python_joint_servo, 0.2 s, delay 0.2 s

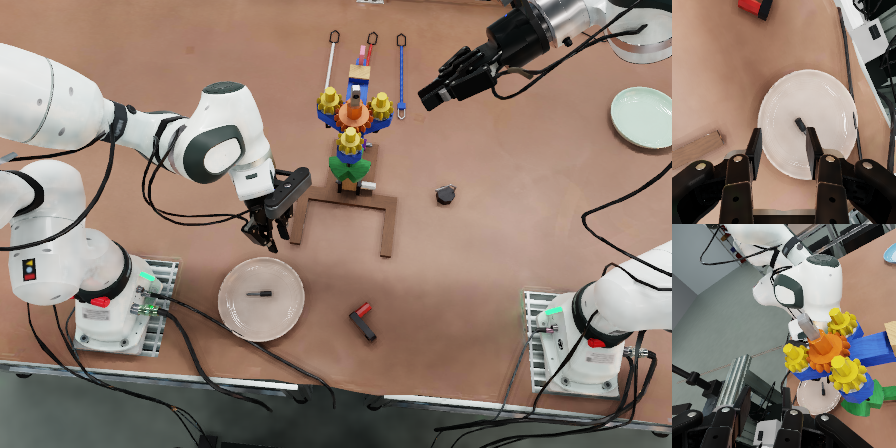R joints 29 -33 7 -132 66 99 -54, 193 -90 542, -41 77 -48, 81 7 -58, 31. L joints -75 -19 13 -160 -38 136 82, 83 159 174, -43 -23 -88, -84 47 28, 40. Camera -283 21 1153, 39 2 -92, 8 -100 1
right.servo_j([0.499, -0.579, 0.128, -2.309, 1.144, 1.735, -0.950])
right.gripper.move(0.031)
left.servo_j([-1.303, -0.334, 0.230, -2.795, -0.662, 2.370, 1.424])
left.gripper.move(0.040)

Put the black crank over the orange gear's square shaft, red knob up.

right.servo_j([0.488, -0.470, 0.119, -2.214, 1.087, 1.696, -0.934])
right.gripper.move(0.030)
left.servo_j([-1.523, 0.087, 0.234, -2.640, -1.411, 2.506, 2.241])
